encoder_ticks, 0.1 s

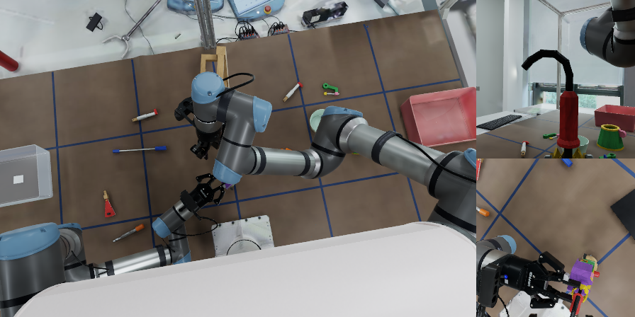R joints 39 -17 100 -138 133 19, 364 54 426, -27 13 -95, 60 -75 -27, 48. L joints -5 -114 -84 -207 -64 357, 295 29 223, 48 -88 1, -88 -48 1, 33. Camera 155 -8 1347, 18 -3 -98, -18 -98 -1
2494,1850,3188,482,3563,2266,48,1989,751,1089,-303,1325,6107,33

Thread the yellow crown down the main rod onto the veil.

2494,1850,3188,482,3563,2266,48,1975,743,1127,-330,1285,6098,0
